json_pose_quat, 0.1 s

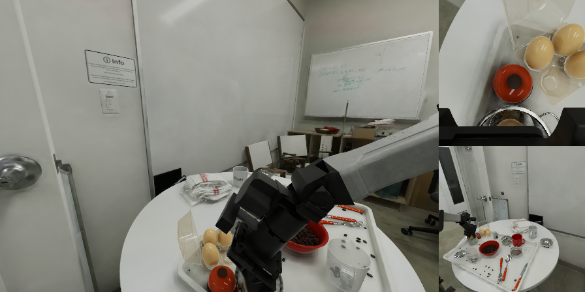R 521 273 63, 46 18 -87, 36 -93 0, 41. Camera 408 533 426, 62 -75 -24, -77 -64 1
{"arm": {"position": [0.521, 0.273, 0.063], "rotation": [0.046, -0.950, -0.179, -0.252], "gripper": 0.041}}

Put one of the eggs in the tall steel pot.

{"arm": {"position": [0.518, 0.271, 0.057], "rotation": [0.044, -0.952, -0.180, -0.244], "gripper": 0.035}}
